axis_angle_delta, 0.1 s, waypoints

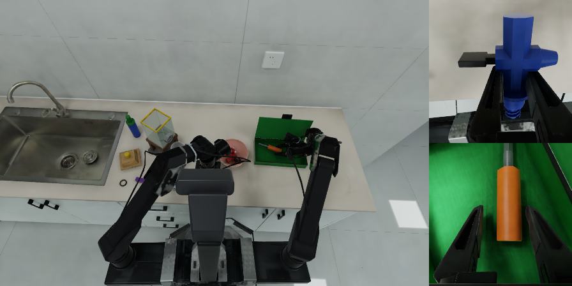R 457 -340 21, 31 73 -61, 92 -40 -2, 37. L 298 5 78, 6 -2 -100, -9 -100 2, 20. Camera -95 -14 981, 52 -1 -85, 0 -100 1

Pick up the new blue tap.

right position: -0.1 -0.4 3.3; rotation: 0.11 -0.99 0.07 1.0
left position: 0.1 0.0 0.4; rotation: -0.29 -0.27 -0.92 5.4; gripper: 0.0
